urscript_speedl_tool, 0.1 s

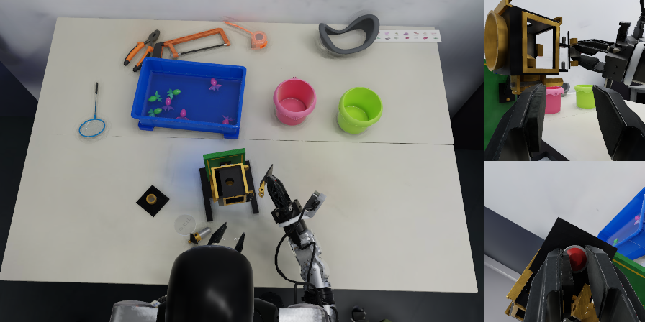R 75 877 279, -44 -26 86, 30 85 42, 20. L -11 931 172, 45 -45 77, 86 0 -50, 38. Camera 1079, 1 94 35, 100 -1 0

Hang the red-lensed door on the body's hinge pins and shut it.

speedl(in_tool([-0.024, -0.023, 0.014, 0.02, 0.10, 0.07]), a=5) # right
rq_move(255) # right
speedl(in_tool([0.000, 0.000, 0.000, 0.00, 0.00, 0.00]), a=5) # left
rq_move(135) # left
